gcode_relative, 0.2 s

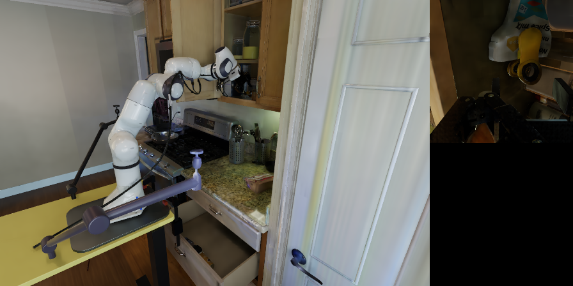R 858 63 568, 71 -2 -71, 71 -2 71, 63. Camera -232 -983 725, 57 74 -34, 79 -61 0

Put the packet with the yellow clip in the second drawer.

G91 G1 X9.4 Y0.0 Z-8.7 A0.1 B-0.3 C-0.1 S61.8
